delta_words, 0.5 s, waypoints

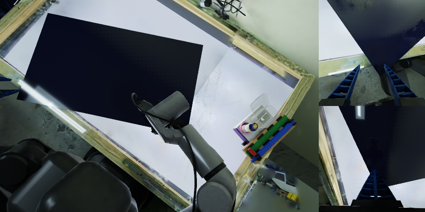R 48 866 106, 0 100 0, 52 0 86, 0. L -607 866 266, 51 82 27, 68 -19 -71, 70. Camera 927, 4 98 20, 100 -4 0

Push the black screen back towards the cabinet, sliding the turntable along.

R tipaway 0 L right 2 up 1 away 32 tipaway 1 cw 29 tipleft 22 open 1
